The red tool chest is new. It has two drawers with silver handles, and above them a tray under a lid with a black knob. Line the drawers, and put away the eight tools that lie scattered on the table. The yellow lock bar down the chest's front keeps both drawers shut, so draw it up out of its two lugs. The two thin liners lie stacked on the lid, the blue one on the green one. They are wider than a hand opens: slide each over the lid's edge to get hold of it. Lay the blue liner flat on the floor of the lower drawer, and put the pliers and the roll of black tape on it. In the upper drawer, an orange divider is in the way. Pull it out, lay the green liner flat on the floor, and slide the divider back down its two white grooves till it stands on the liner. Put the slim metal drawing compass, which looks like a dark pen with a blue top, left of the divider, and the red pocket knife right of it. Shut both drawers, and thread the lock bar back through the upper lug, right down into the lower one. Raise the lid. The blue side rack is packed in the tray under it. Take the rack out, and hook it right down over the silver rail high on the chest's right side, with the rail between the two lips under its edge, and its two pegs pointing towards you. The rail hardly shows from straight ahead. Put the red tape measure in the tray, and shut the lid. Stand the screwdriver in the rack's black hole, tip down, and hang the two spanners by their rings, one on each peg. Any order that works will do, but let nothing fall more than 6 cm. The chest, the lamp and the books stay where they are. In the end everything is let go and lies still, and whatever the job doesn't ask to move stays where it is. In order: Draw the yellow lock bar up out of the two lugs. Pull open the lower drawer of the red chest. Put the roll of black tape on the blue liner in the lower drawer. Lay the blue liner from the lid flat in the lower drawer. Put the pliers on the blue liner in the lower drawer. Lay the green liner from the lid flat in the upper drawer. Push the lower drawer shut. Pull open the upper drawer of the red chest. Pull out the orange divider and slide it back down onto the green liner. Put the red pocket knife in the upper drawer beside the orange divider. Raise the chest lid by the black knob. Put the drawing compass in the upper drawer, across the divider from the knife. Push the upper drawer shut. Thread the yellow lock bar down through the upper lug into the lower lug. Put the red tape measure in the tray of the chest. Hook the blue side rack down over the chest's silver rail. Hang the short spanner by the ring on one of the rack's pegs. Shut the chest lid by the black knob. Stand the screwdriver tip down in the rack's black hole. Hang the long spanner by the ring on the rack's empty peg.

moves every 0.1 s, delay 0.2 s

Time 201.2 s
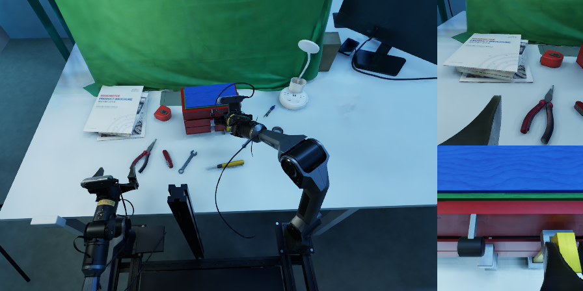C557 R512697411488568573599500516014 L414687347493521598600496508100

R502501499500500499488
R502501499500500500488
hold
hold
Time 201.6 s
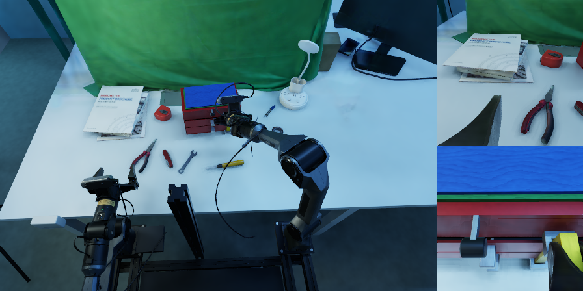C557 R513697411488568573599500516014 L414687347493521598600496508100

hold
hold
hold
R501494499
